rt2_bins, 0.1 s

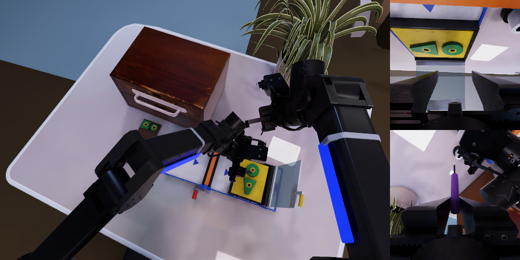R 521 -123 284, 31 18 -93, -51 86 0, 12. L 443 -130 107, 4 -71 -71, 100 5 1, 60. Camera 225 -25 803, 36 14 -92, 32 -95 -2

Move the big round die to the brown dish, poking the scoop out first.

0 128 128 129 128 128 128 245 129 126 126 127 128 127 84
